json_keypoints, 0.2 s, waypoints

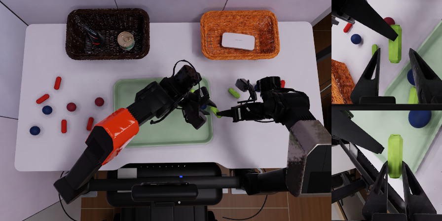R 247 -197 106, 4 77 -63, 23 -62 -75, 17. L 261 -162 115, -22 -82 -53, -53 56 -63, 36. Camera 145 -2 874, 15 -1 -99, -2 -100 0
{"right": {"points": [241.9, -290.2, 182.2, 242.5, -185.7, 120.3, 251.1, -208.9, 92.5]}, "left": {"points": [287.6, -64.3, 179.3, 246.1, -146.6, 97.5, 276.1, -178.0, 133.2]}}

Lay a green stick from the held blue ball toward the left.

{"right": {"points": [242.5, -290.6, 181.8, 245.1, -191.4, 113.6, 249.6, -203.8, 98.6]}, "left": {"points": [282.7, -79.1, 166.6, 241.2, -161.4, 84.8, 270.8, -192.7, 120.5]}}
